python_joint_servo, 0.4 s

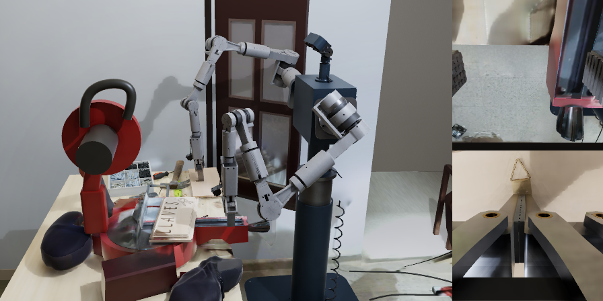R joints 15 85 116 70 -10 36 31, 429 -145 35, -8 2 -100, -15 -99 0, 0. L joints 39 80 -92 -112 -54 151 -55, 371 431 137, -1 0 -100, 0 -100 0, 81. Camera 520 1711 838, -10 -93 -34, -99 11 0
right.servo_j([0.264, 1.483, 2.018, 1.220, -0.167, 0.635, 0.544])
right.gripper.move(0.000)
left.servo_j([0.686, 1.403, -1.614, -1.948, -0.942, 2.631, -0.960])
left.gripper.move(0.081)

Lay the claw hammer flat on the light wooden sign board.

right.servo_j([0.335, 1.441, 1.987, 1.262, -0.119, 0.657, 0.652])
right.gripper.move(0.040)
